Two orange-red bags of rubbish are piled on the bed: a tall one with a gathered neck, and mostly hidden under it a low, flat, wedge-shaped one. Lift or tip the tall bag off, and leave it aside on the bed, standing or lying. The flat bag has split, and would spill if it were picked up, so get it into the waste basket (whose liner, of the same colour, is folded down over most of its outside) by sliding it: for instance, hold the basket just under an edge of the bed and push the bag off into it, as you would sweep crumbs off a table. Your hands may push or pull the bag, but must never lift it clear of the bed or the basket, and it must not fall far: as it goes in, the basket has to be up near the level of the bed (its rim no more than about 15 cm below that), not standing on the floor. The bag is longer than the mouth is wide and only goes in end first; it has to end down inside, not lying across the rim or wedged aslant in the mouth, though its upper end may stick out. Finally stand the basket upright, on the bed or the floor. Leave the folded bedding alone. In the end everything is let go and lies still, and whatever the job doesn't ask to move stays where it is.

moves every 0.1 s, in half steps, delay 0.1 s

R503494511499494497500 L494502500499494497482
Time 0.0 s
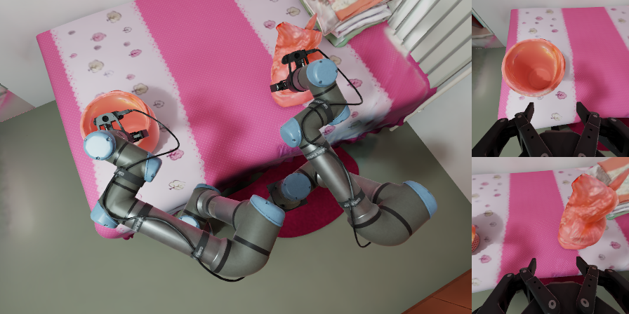C572 R552715400484587547594500533088 L405719344486590542593497537087

R505488525497490495500 L486506498499490496482
R510470555493478489500 L470512497499476491484
R514460578490468484500 L456518495498466487500
R519450600488458479500 L441526494495454482500
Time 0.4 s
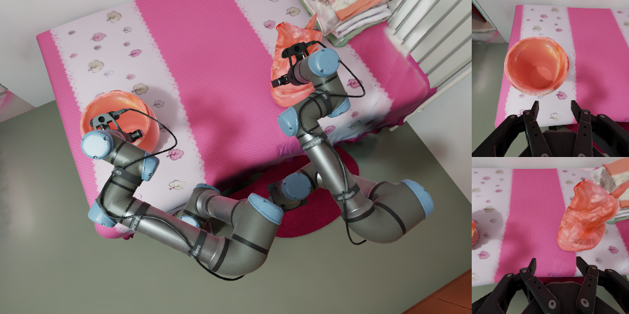C572 R553712407484589543591497542088 L402720343485590540589494545070

R520450605486456477500 L435526494494450479500
R523454610486456477500 L433526494494448479500
R522462611486456477500 L435526494494448479500
R522472611486456479500 L435526493495448482500
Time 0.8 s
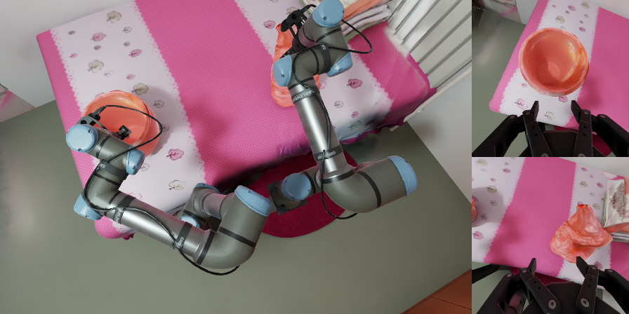C572 R557703426487594531574489566088 L390726342486594532569486571070

R521478613484454478500 L435528493496448480500
R523488614486454479500 L433528492496448480500
R523496616486454477500 L433526494494448479500
R523500610488458477500 L439524494493452481500
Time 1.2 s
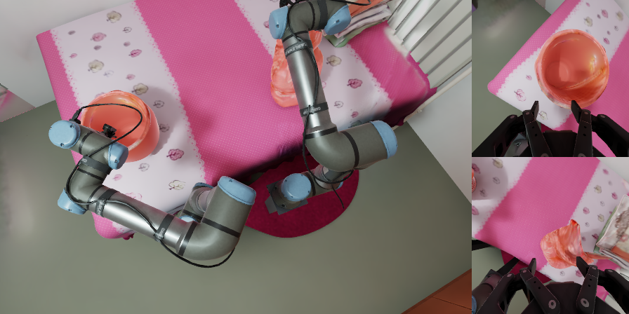C572 R561699447493598518550488586088 L378731341489596525539481590070

R522502605488460479500 L445522494495456482500
R516502576490472484500 L461516496497468489500
R511504552493480489500 L471510497498478493500
R504502522497492495500 L488504498499490497500
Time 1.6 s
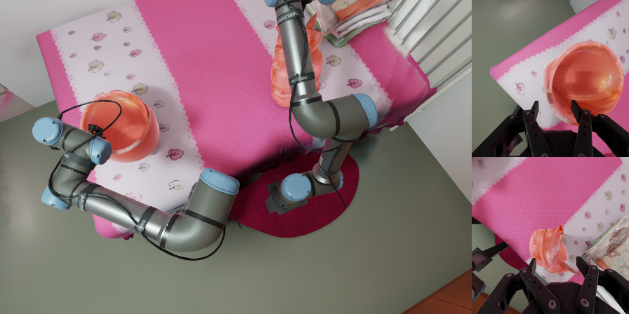C572 R565699464502599511528489595088 L369735340493598520513481597070

R501500511 L494500500
hold
hold
hold
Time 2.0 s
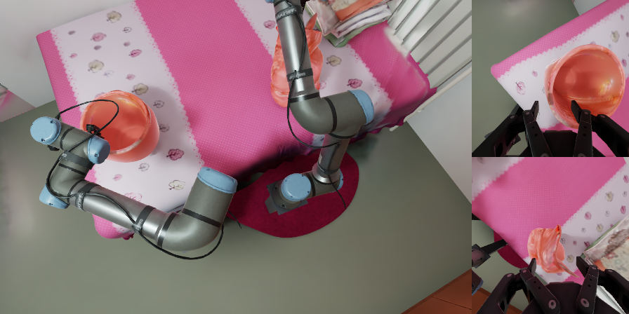C572 R565699466503599510526490596088 L368735340493598519510482598070

hold
R502516501500502500500 L498512499
R503530499500506500500 L497524501
R503560499500510500500 L495554503501500503500
R504578499500512500500 L492576506503500503500
